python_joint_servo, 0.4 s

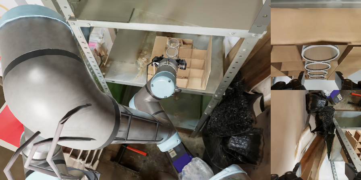R joints 44 -127 110 -95 -69 -42, 376 -370 425, 50 0 -87, 0 100 0, 87. L joints 37 -60 124 -196 -50 -35, 602 17 95, 82 -1 -57, 2 100 1, 65. Camera 72 -1 751, 46 19 -87, 20 -97 -11
right.servo_j([0.769, -2.213, 1.921, -1.660, -1.208, -0.731])
right.gripper.move(0.087)
left.servo_j([0.648, -1.053, 2.167, -3.412, -0.869, -0.616])
left.gripper.move(0.065)

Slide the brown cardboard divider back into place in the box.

right.gripper.move(0.088)
left.servo_j([0.700, -1.081, 2.185, -3.537, -1.065, -0.393])
left.gripper.move(0.030)
